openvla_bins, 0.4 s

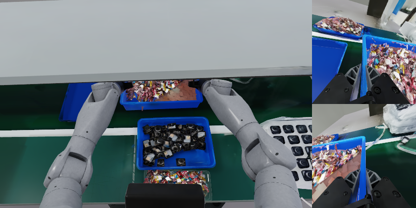R 201 -104 1082, -14 -25 96, 98 9 17, 8. L -158 -93 1080, 13 -25 96, 97 -15 -17, 9. Camera 939, -3 -60 -80

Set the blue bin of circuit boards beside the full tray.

116 141 118 128 128 128 0 116 141 117 128 128 128 0
